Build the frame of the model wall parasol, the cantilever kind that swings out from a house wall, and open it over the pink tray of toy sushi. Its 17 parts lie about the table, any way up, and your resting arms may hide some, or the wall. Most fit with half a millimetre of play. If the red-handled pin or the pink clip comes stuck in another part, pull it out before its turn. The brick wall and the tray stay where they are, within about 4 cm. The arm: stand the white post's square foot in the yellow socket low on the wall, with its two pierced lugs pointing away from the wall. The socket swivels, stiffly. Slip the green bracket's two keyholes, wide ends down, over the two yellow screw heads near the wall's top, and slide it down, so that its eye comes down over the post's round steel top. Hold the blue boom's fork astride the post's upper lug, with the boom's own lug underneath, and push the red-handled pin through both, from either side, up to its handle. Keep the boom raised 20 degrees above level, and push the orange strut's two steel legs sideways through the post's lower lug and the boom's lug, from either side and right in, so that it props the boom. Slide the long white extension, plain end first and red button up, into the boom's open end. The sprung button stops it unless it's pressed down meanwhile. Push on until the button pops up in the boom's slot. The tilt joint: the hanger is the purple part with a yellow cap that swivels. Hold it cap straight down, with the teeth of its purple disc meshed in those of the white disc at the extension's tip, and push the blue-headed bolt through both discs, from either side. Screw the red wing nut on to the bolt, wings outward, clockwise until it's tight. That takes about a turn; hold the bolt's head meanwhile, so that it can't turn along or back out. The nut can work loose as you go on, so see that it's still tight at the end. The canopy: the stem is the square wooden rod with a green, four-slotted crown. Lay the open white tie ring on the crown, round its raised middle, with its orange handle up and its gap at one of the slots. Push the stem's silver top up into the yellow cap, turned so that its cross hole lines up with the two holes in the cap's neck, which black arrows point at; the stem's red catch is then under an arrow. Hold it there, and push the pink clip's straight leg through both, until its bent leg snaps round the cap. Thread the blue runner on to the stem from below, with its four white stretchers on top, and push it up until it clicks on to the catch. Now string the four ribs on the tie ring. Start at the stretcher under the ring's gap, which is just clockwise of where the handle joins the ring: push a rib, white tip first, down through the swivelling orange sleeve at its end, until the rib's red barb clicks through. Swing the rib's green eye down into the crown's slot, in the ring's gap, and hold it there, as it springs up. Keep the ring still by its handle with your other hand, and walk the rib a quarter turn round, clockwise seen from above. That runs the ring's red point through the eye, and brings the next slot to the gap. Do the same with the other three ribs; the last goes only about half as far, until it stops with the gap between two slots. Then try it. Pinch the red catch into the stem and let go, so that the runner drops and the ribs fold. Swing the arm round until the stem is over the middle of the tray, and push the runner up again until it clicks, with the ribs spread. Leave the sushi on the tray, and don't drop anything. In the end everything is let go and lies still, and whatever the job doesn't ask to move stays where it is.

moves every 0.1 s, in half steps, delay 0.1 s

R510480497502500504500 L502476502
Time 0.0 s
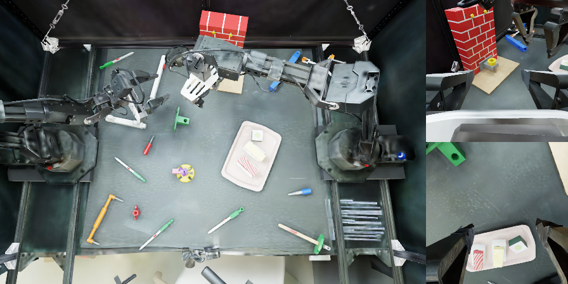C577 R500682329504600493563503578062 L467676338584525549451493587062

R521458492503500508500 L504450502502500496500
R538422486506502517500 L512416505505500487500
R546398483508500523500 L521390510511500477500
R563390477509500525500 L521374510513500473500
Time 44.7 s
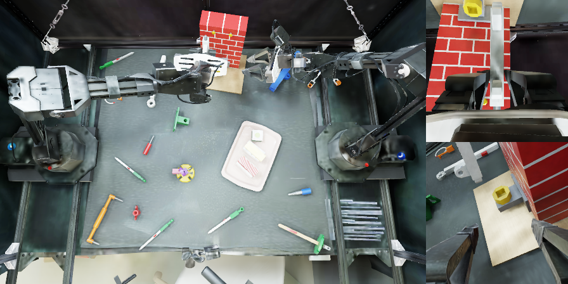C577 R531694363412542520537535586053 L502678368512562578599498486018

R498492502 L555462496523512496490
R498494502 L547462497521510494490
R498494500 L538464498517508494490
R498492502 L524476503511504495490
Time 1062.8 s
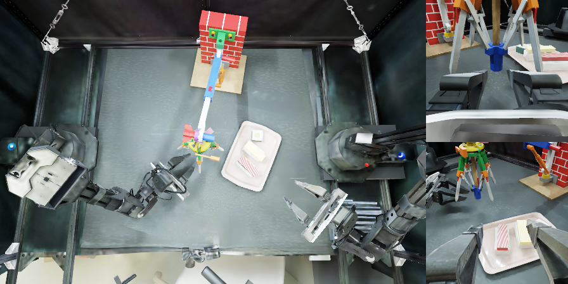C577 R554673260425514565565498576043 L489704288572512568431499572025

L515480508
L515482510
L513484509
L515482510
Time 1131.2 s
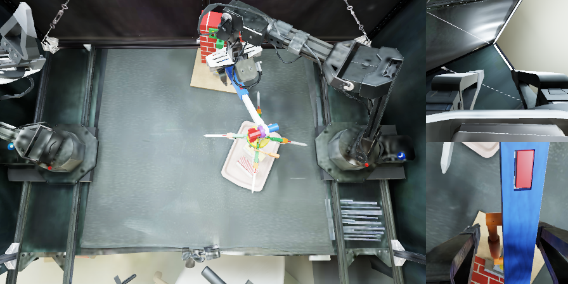C577 R520681342511595470406501467053 L442565310564436542537574556036

R500484496 L527512491503500506500
R500484496 L527512491503500506500
R500484496 L527512491503500506500
R500484496 L527512491503500506500
R500484496 L525512491503500506500
R500486496 L525512493501500506500
R500486496 L527512493501500506500
R500486496 L529514491503500508500
R500484496 L529514491503500508500
R500484496 L525512493503500506500
R500484496 L527512491503500506500
R500486496 L527512491503500506500
R500486496 L527512493503500506500
R500484496 L527512491503500506500
R500486496 L527512493503500506500
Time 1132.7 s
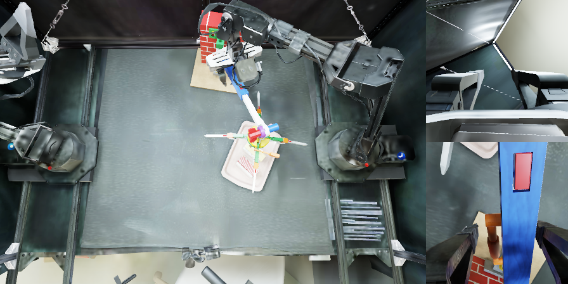C577 R520680342511595470405501467053 L442565310564436542537574556036

R500486496 L527512491503500506500
R500486496 L525512493503498506500
R500486498 L527512493501498508500
R500484496 L527514491503500508500
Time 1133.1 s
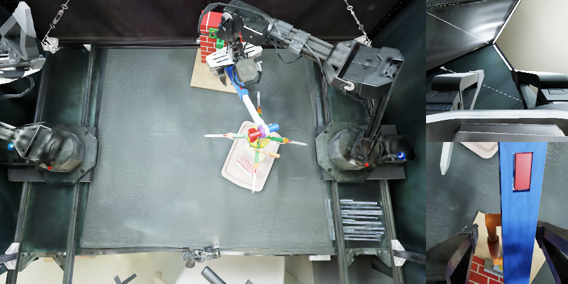C577 R520680342511595470405501467053 L442565311564436543536574557036

R500486496 L529514489503502508500
R500484496 L527512489503502506500
R500486496 L525510491501500506500
R500484496 L523510492
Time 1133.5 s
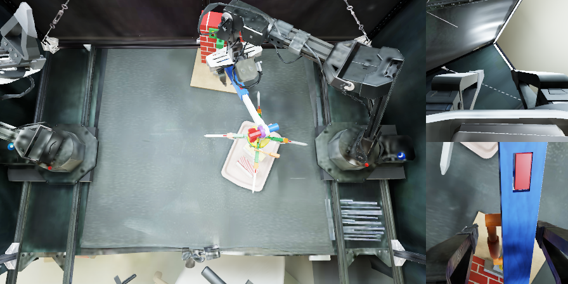C577 R520680342511595470405500467053 L442565310565436542536574557036

R500488496 L527512491503500506500
R500494498 L526510487503502506500
R500496496 L527512489503502506500
L527510489503500506500
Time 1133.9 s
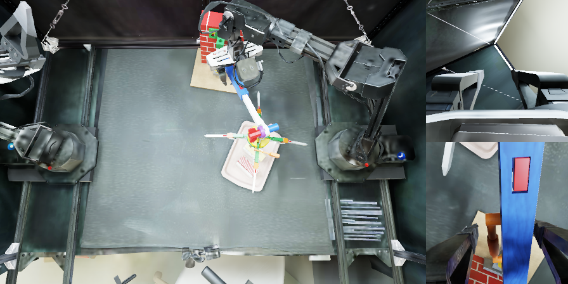C577 R520679342510595470406500467053 L442565310564436542536574556036

R500496498 L525510489503500506500
R495474506 L527512489503500506500
R495452513 L527512489503502506500
R492430519 L528510487503502506500
R493424523 L530512487503500506500
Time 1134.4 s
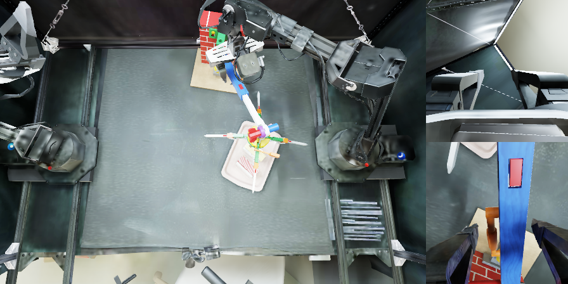C577 R519671343510595470406499466053 L442565310564436543536574556036

R502418496502502504500 L527510491503500506500
R513412471505504511500 L527512489503502506500
R524410442506502517500 L530512487503502508500
R532410423508500521500 L527512489503500506500
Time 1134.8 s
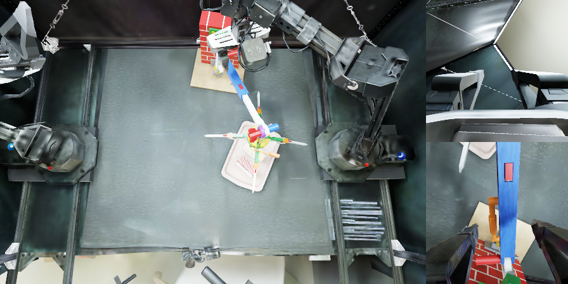C577 R521657341504596472405495468053 L442565310564436542536574556036

R539422414508500523500 L527512491503500506500
R544432410505500525500 L527510489503500506500
R547450421504502521500 L527512489503500506500
R544464428504502519500 L530512487503502508500
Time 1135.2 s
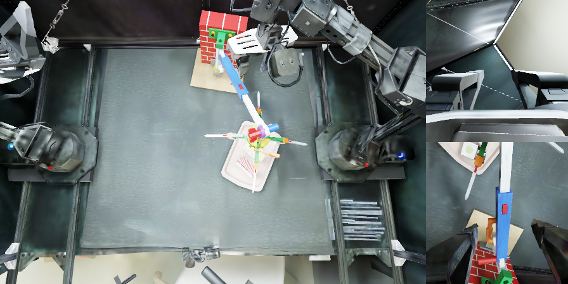C577 R529643327490597476407483468053 L441565311564436543536574556036

R539474438502502516500 L528512487503502508500
R539480440502502516500 L529512489503502508500
R543484438500502516500 L525510489503500506500
R542490442501500514500 L525510489503500506500
